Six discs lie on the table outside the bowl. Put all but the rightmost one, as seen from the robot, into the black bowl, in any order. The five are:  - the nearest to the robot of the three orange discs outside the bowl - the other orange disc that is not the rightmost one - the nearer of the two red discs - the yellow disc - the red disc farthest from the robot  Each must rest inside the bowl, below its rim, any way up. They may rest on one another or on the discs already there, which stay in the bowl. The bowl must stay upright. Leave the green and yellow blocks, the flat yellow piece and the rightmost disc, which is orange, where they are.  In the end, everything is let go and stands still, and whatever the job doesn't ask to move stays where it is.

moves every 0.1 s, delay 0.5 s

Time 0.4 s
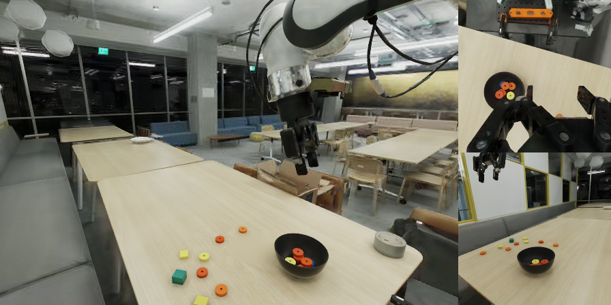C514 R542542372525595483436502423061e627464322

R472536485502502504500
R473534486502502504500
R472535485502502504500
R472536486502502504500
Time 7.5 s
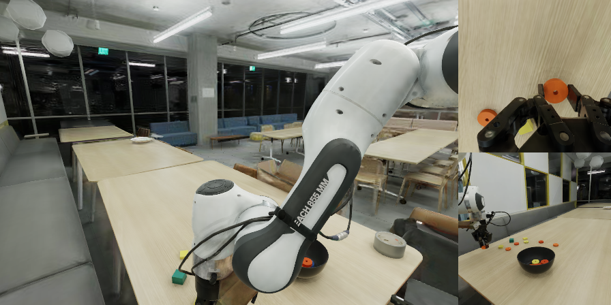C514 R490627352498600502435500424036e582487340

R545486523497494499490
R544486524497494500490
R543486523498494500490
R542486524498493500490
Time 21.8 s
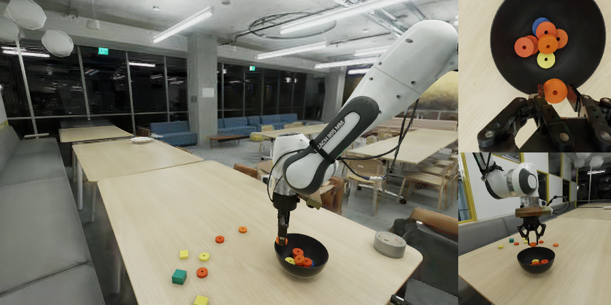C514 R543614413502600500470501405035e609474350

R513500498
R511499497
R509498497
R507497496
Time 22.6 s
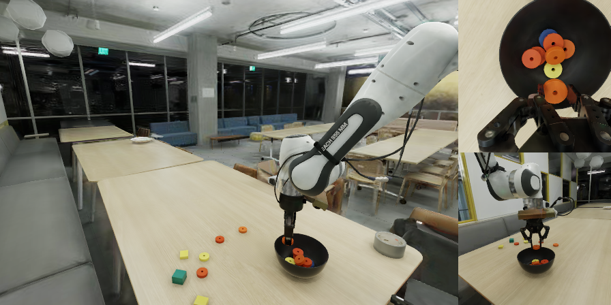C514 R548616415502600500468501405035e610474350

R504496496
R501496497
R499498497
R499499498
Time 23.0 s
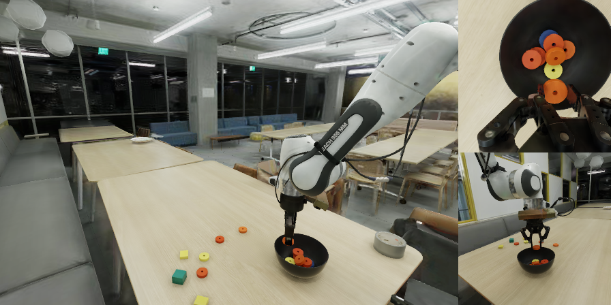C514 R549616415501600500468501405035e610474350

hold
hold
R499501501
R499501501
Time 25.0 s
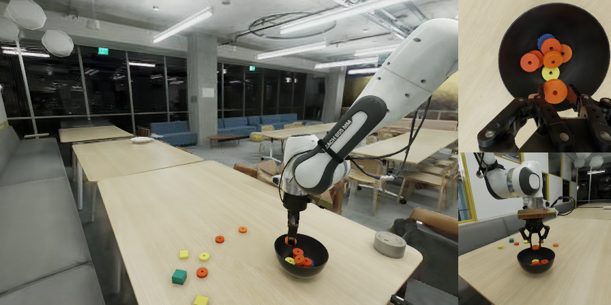C514 R550615414500600500470500405035e612473349

R505516502501499499514
R504509503502499499512
R506501500501498499512
R508495498500498498506
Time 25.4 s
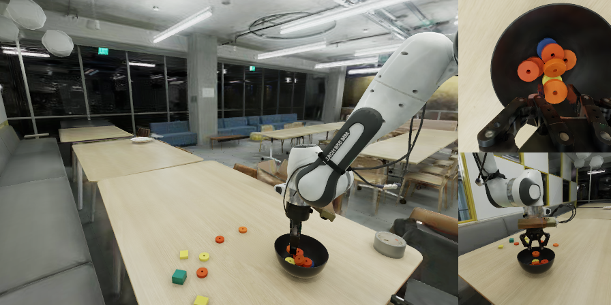C514 R552624413498600500468499405035e610475353

R508481498
R507468498
R496457502
R485450506500500498500
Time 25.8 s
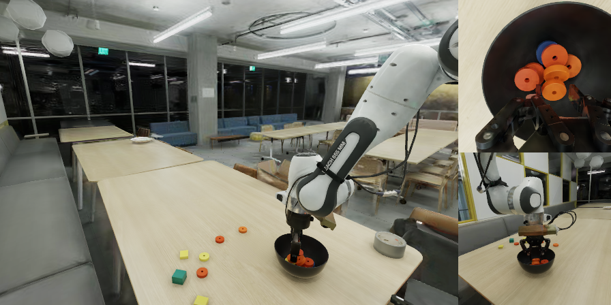C514 R553629412498600499468499405044e608478356

R473458510499500498512
R465470513499501498512
R467484512499502498509
R464495513498503497500
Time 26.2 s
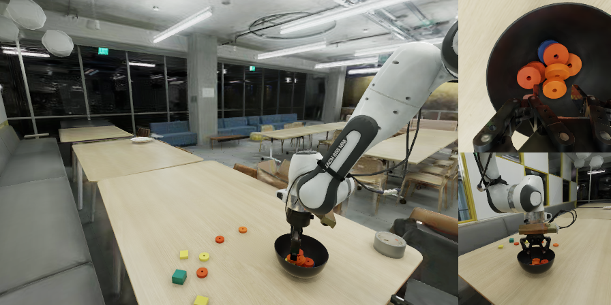C514 R553627413498600500468499405047e609477355

R461504515498503497500
R463508515498503497500
R461511518498503496500
R460512519499502496500
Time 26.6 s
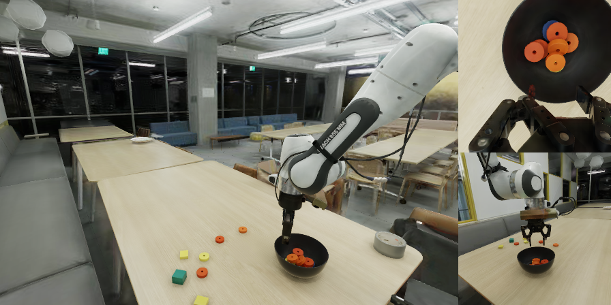C514 R545615418497600501469500405059e610475352

R463511519499502496500
R462511521500502496500
R461511522500502495500
R464510521500502495500
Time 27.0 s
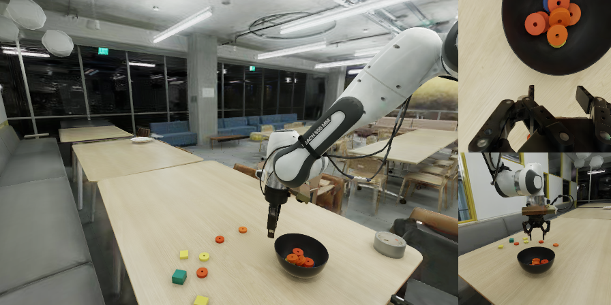C514 R534613422496600500468499405060e606478355

R462511522500502495500
R461512524501503495500
R465512523501502495500
R463514524501502495500
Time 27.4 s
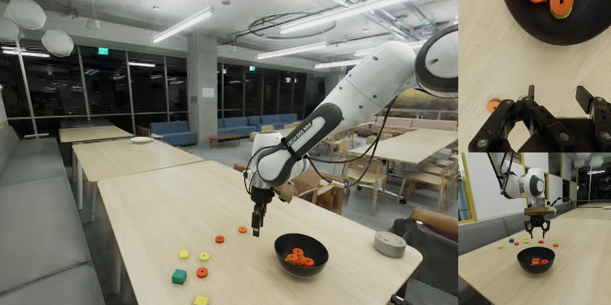C514 R524615426496600499467498406060e601484360

R462515523501502495500
R465514522502502495500
R468515521502502495500
R473514518502502495500
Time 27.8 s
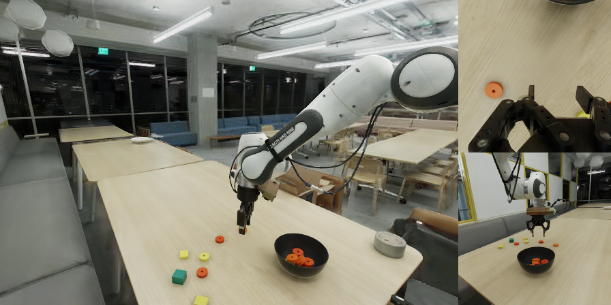C514 R511617432496600498465497406060e594493366

R478513516502502495500
R482511514502502495500
R487508511503502495500
R490508509503502495500
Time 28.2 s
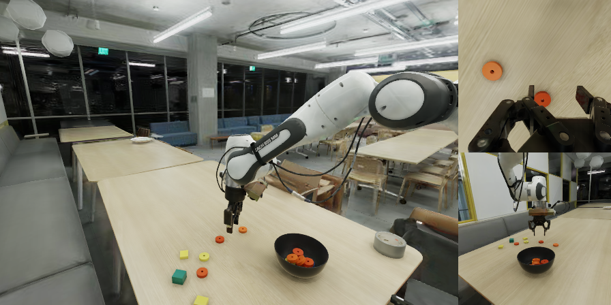C514 R501620438496600498464496407060e588503370

R493508507503501495500
R495509506502501494500
R496509505502501494500
R496509505502501495500
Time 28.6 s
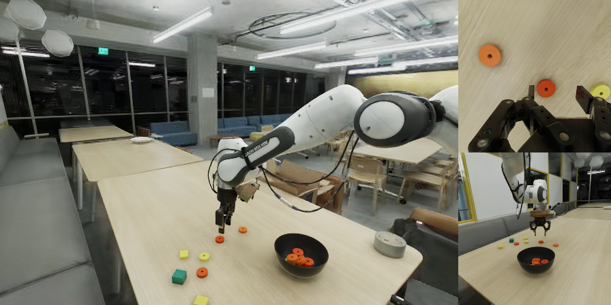C514 R494623441495600497463496407060e583511372

R496508505503501495500
R498506503503501495500
R500504502503501495500
R501502501503501494500
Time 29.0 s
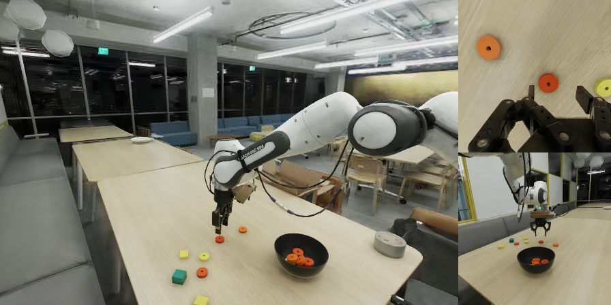C514 R491625443495600497462496408060e581516373

R502501501503501494500
R503501501502501494500
R503501501502501495500
R502501501502500496500
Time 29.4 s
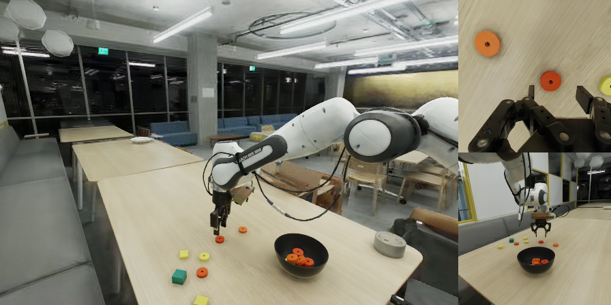C514 R490627444495600497462496408060e580519374

R501501500502500497500
hold
hold
hold
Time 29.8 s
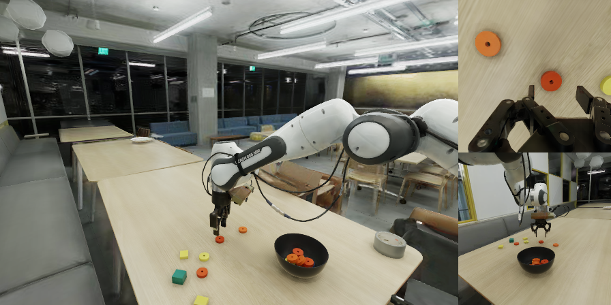C514 R490627444497600498461497408060e580520373

hold
hold
hold
hold
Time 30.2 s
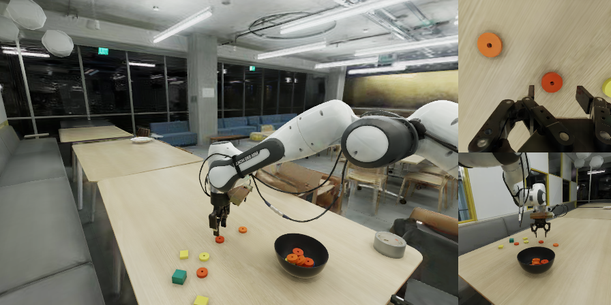C514 R490628444501600500461500408060e578521373

hold
R501512499
R501525499
R501530499
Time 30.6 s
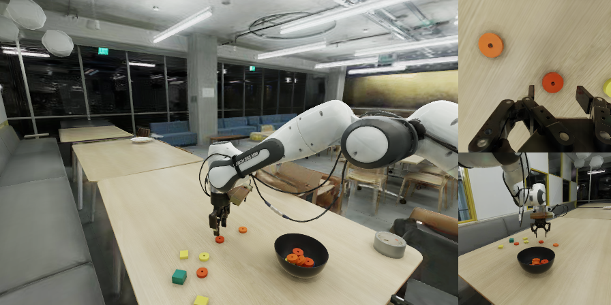C514 R490628445501600500461500408060e578522373

R499530501
R496520504
R495510506502500502500
R494503506502500503500
R494500506502500503500
R494500505502500503500
R495500505
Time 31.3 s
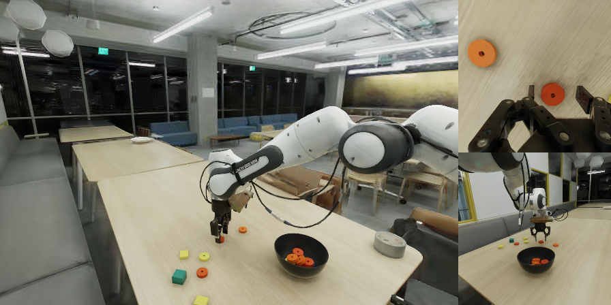C514 R492635443503600498461499408060e578525373

R497500503501500502460
R499499502501500501460
R500498501500500500460
R500497500500500500460
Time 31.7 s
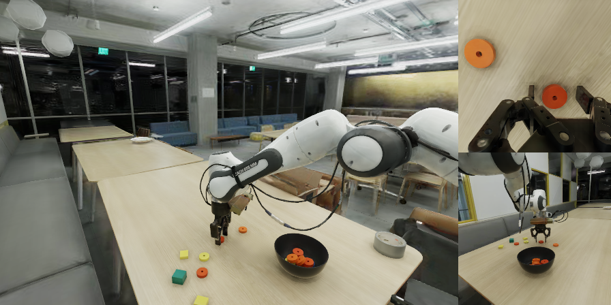C514 R492636443502600498461499408060e577526373

R500496500500500500462
R500496499500500500465
R502483499500500500465
R503470498500500500465
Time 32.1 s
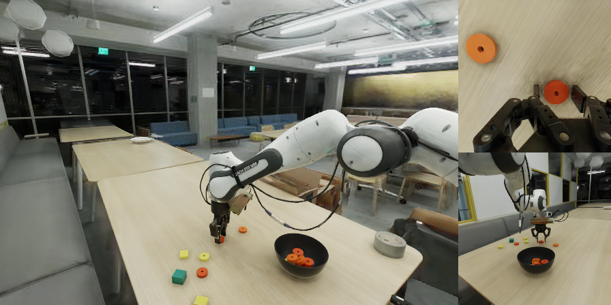C514 R490636444501600499461500408043e577526374

R517460491
R533455483
R547460475
R555467470
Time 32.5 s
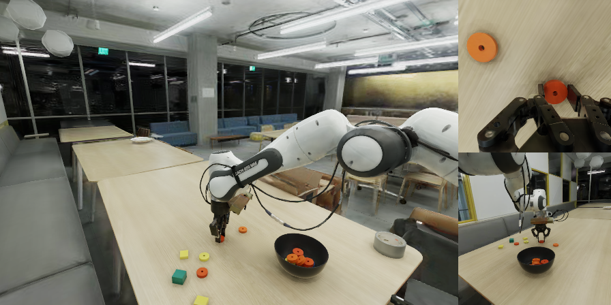C514 R490636445500600500461500408035e577526373

R554475468
R555480466
R556482464
R551484466
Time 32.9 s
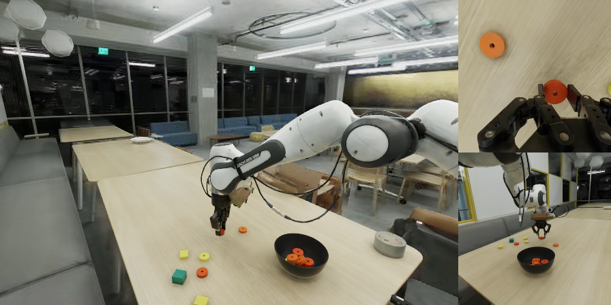C514 R492628445499600501460501408035e579519373

R553484465498499500490
R553484465
R550485466
R551484466
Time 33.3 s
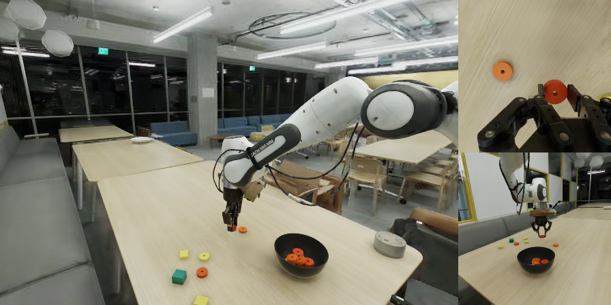C514 R504621441500600501459501409035e586504370

R552484466
R548484467498499502490
R550484467
R551484466
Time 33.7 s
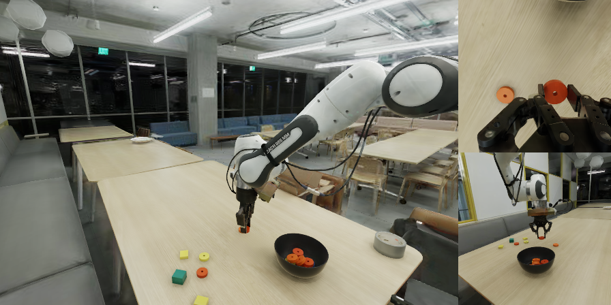C514 R516619435502600501459502409035e592494366

R548485468
R549485467499500501490
R550485467
R546487468
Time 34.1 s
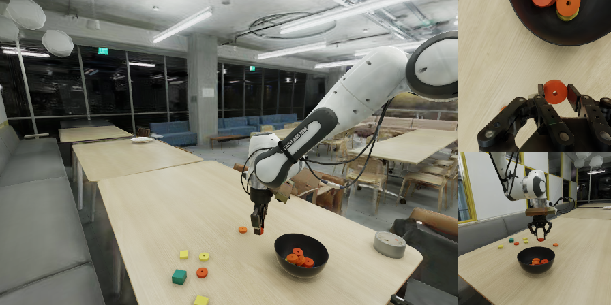C514 R527617430502600501459502409035e599485361

R549488468
R550489469
R547490471
R544493473
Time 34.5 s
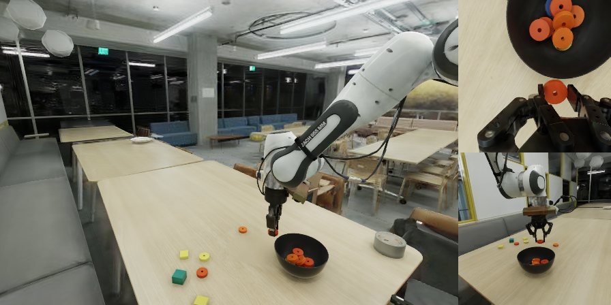C514 R539614424502600501458501409035e605478355

R538495476
R533498478499500502490
R528498481
R523498484
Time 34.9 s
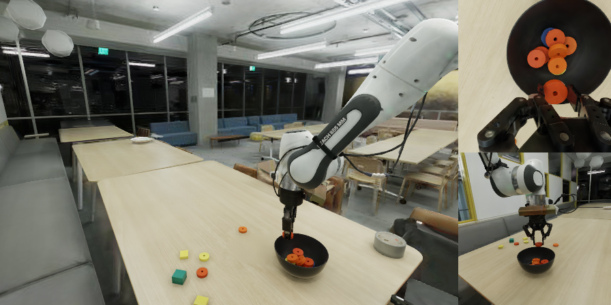C514 R550613418502600500458501409035e611473349

R519499487
R516501489
R514503490
R513504490
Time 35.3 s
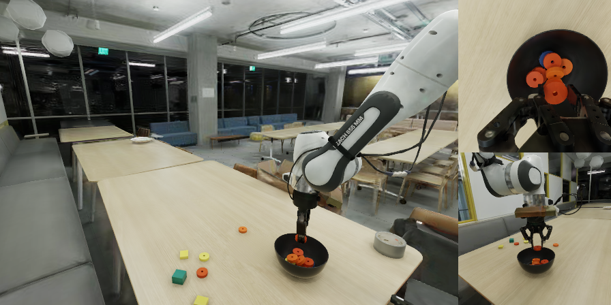C514 R559613413502600500457501410035e616470345

R513504491
R512504491
R511502493
R509500494
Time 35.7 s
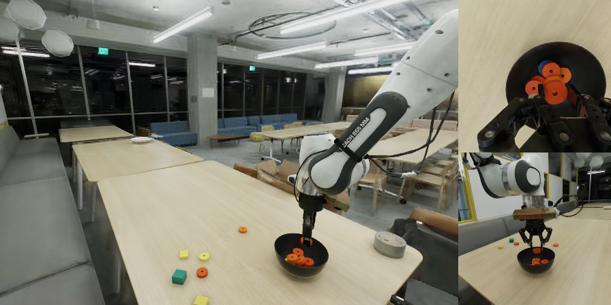C514 R563614411502600500457501410035e617469343

R508499494
R507499494
R507499494
R507498495
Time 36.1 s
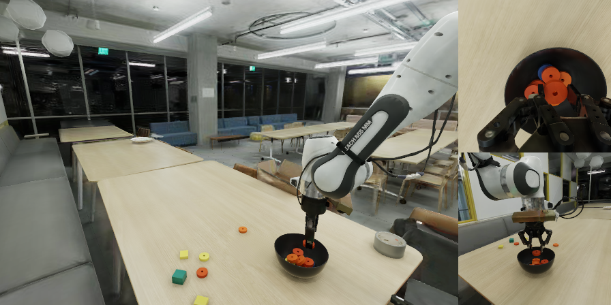C514 R564615410502600500457501410035e617469343

R505497496
R503496497
R501497498
hold
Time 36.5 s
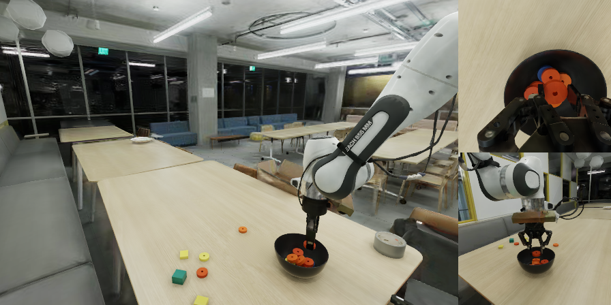C514 R565616409501600499457500410035e617469343

hold
hold
hold
R499501500
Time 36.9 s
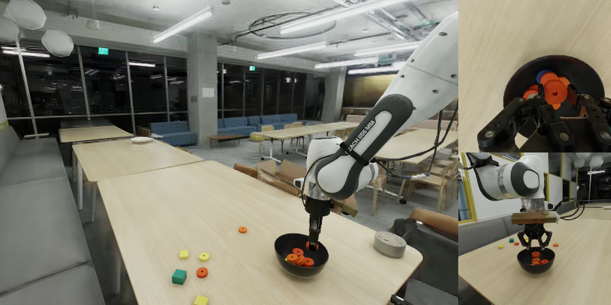C514 R566616408501600499458500409035e618469342

R499501500
R499501500
R499501500
R499501500
R499501500
R499501500
R499501500
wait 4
R498516502501500501490
R497531503
R497531503
R498536503
R498537504
R498532505
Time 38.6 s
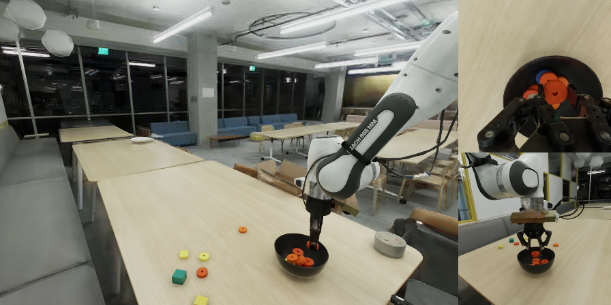C514 R566615408500600500458500409035e619468342

R498527506
R499519507502500500514
R499511508502501500512
R504507502501501498512
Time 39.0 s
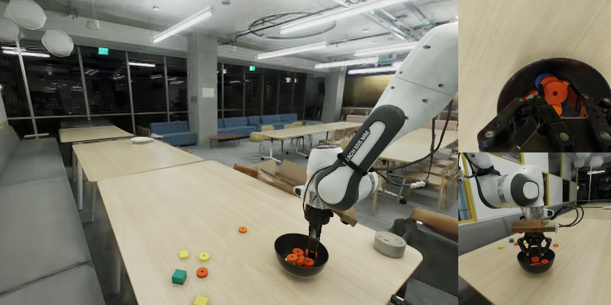C514 R566624408499600499458499409035e615471348

R506502499500501497506
R504484501
R503468501
R490453499
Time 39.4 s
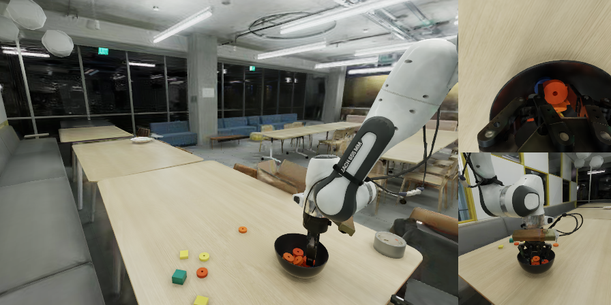C514 R565630408498600500458499409038e612474352

R477443497
R464450494500502499512
R457463491500503499512
R459477490500503498509
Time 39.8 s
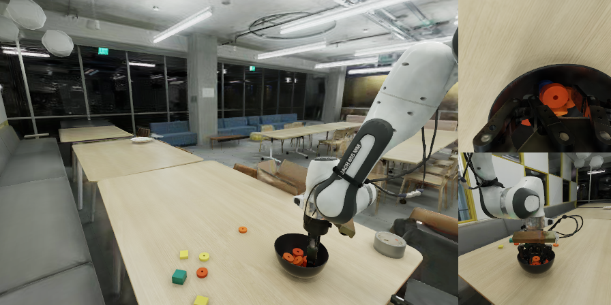C514 R565631408499600499458499409047e612475353

R459489491499503498500
R458496494499503497500
R459501497499503497500
R457506499499503497500
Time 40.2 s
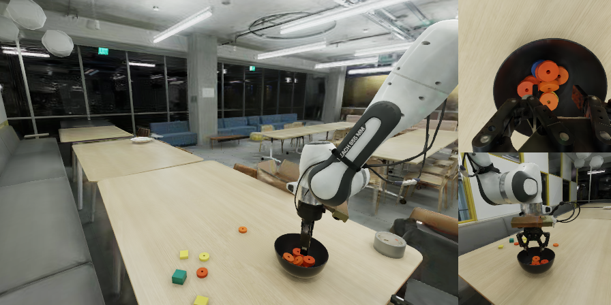C514 R558618408499600500458500409054e614471346

R456508500500503497500
R458509501500503497500
R456509500500503496500
R455509500500503496500
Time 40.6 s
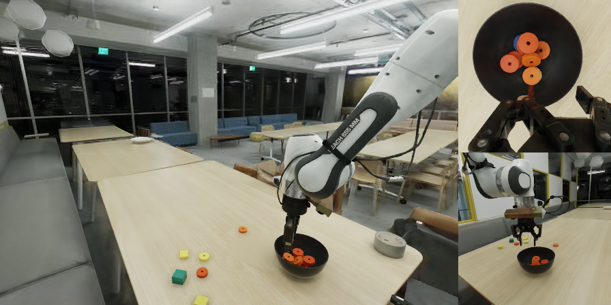C514 R545613405497600500457499410060e612471345

R456508501500503496500
R455509501501503496500
R454509501501503496500
R456509502501502496500
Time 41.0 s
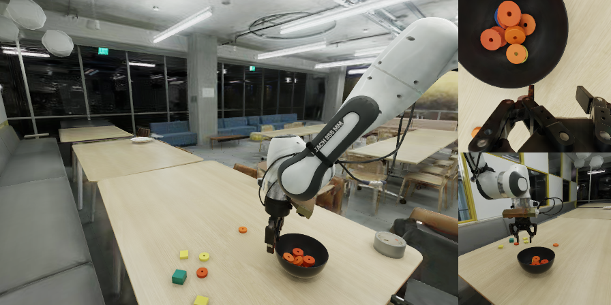C514 R532615404497600499456498410060e606475348

R455509502501502496500
R454510503501503496500
R456509503501503497500
R455511503502503497500
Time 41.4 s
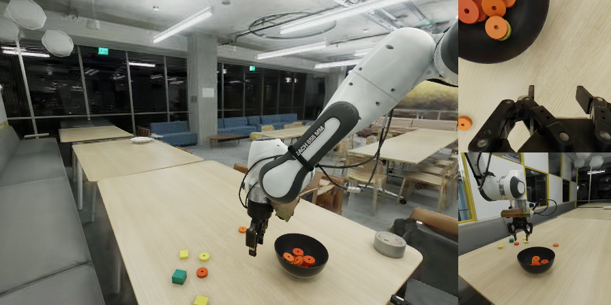C514 R518616403497600499454498411060e599480351

R454512503502503496500
R457512503502503496500
R460512504502503496500
R466512505502502496500
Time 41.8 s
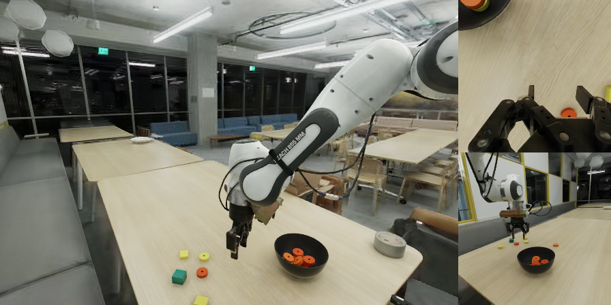C514 R505618402497600498454497412060e592486354

R472512507503502496500
R478510507503502496500
R484508508503502496500
R488507507503502496500
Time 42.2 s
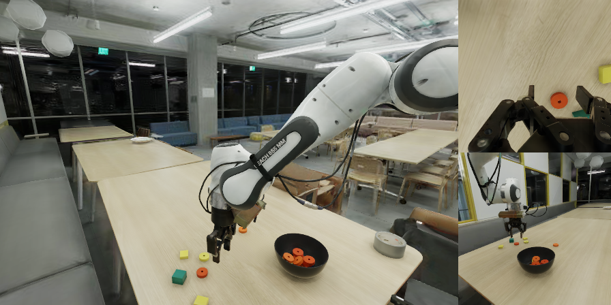C514 R491621400497600497452496412060e585493356

R491507507504502496500
R493508507504502496500
R494508506504502496500
R495508506503502496500
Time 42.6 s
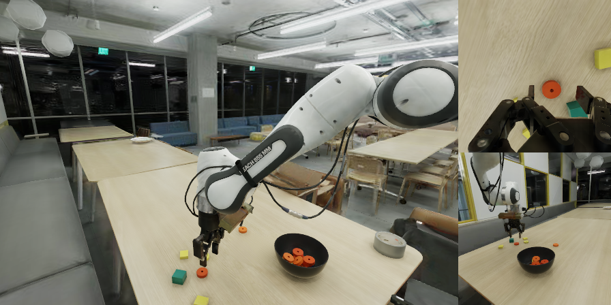C514 R483623400497600497452496412060e579499357

R496508507503502496500
R498506507504502496500
R499504507504502496500
R501502506504502496500
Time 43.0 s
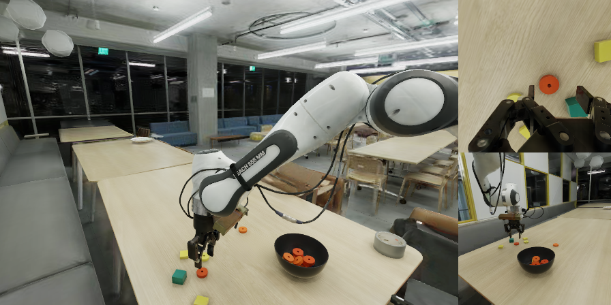C514 R479625400497600497451495413060e577503358

R502500506504501496500
R503500506504501496500
R503500507504501496500
R502500505503501496500
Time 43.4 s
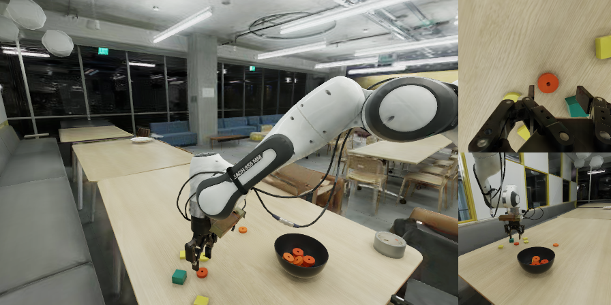C514 R478627400497600496451495413060e576505358

R501501503502501498500
hold
hold
hold
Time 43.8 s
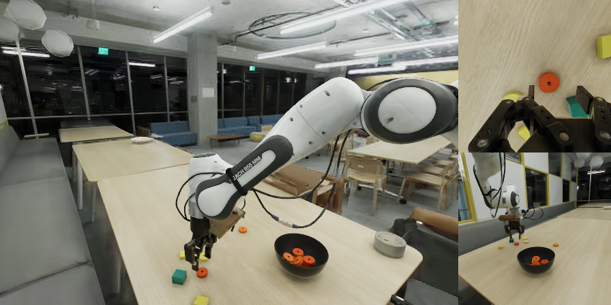C514 R478627401498600498451497413060e575506358

hold
hold
hold
hold
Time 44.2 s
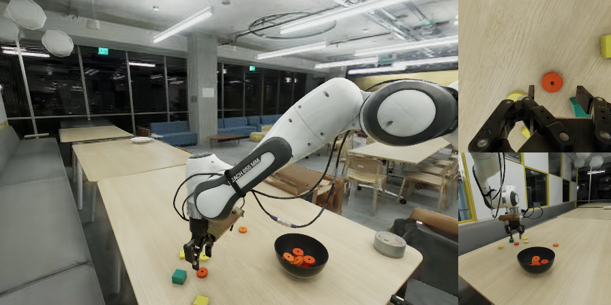C514 R478628402500600500450500414060e574506357

R500512499
R499525499
R499530499
R497530501
R495520502
R494510503
R494503503
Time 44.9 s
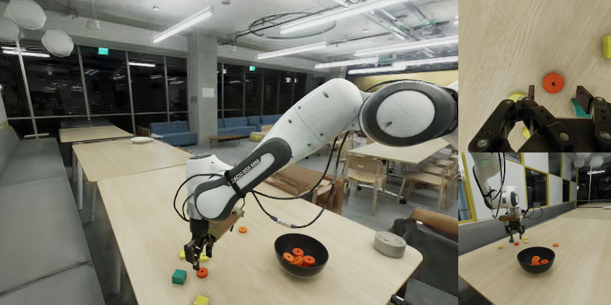C514 R478629402501600500450500414060e574507357

R494500503
R494500502
R496501501
R498500501500500501460
